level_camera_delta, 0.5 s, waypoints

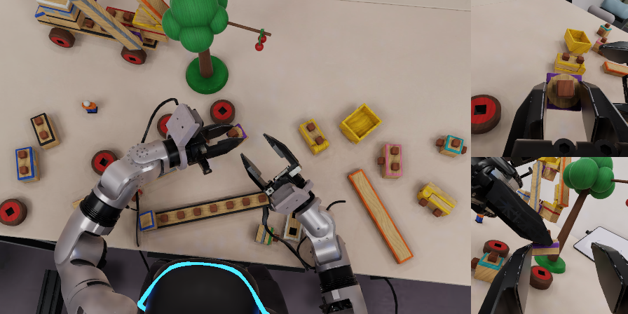R 37 794 235, -66 -22 72, 73 -43 54, 48. L -6 798 266, 88 27 39, 46 -27 -85, 27. Camera 917, 0 96 27, 100 0 0

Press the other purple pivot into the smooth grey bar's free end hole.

R491511511502499496501 L501492502503500499473
